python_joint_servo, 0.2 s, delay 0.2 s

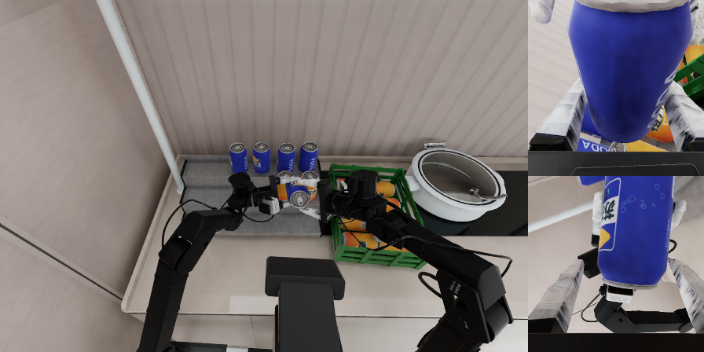R joints 32 97 -84 5 22 90, 374 -40 292, 50 79 -36, -39 -17 -91, 85. L joints -29 121 -79 -53 -51 58, 419 -29 260, 20 -98 7, -48 -16 -86, 66. Camera -46 46 843, 66 4 -75, 6 -100 -1
right.servo_j([0.563, 1.694, -1.460, 0.086, 0.385, 1.571])
right.gripper.move(0.085)
left.servo_j([-0.498, 2.118, -1.374, -0.932, -0.884, 1.014])
left.gripper.move(0.066)

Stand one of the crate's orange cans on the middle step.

right.servo_j([0.301, 1.650, -1.572, 0.555, 0.415, 1.108])
right.gripper.move(0.086)
left.servo_j([-0.317, 1.964, -1.193, -0.992, -0.827, 0.792])
left.gripper.move(0.025)
